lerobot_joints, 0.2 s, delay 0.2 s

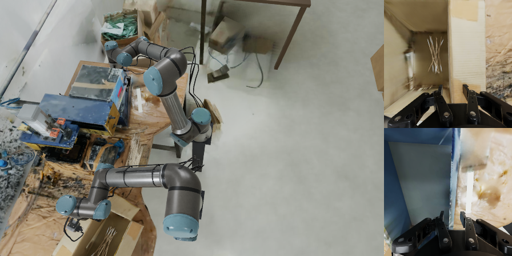R joints 54 -70 94 -98 -77 -142, 542 -392 130, -8 33 -94, -97 -23 -1, 46. L joints 93 -89 113 -113 -90 108, 454 391 165, 0 1 -100, 97 -26 0, 54. Camera -52 473 1449, 7 -45 -89, -99 -15 0
{"right_j1.pos": 53.7, "right_j2.pos": -70.1, "right_j3.pos": 93.9, "right_j4.pos": -98.4, "right_j5.pos": -77.3, "right_j6.pos": -141.6, "right_grip.pos": 52, "left_j1.pos": 93.3, "left_j2.pos": -89.3, "left_j3.pos": 113.0, "left_j4.pos": -113.3, "left_j5.pos": -89.7, "left_j6.pos": 108.2, "left_grip.pos": 62}

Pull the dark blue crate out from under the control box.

{"right_j1.pos": 53.9, "right_j2.pos": -68.5, "right_j3.pos": 95.8, "right_j4.pos": -101.8, "right_j5.pos": -77.4, "right_j6.pos": -141.5, "right_grip.pos": 51, "left_j1.pos": 93.3, "left_j2.pos": -87.3, "left_j3.pos": 116.2, "left_j4.pos": -118.6, "left_j5.pos": -89.7, "left_j6.pos": 108.4, "left_grip.pos": 63}
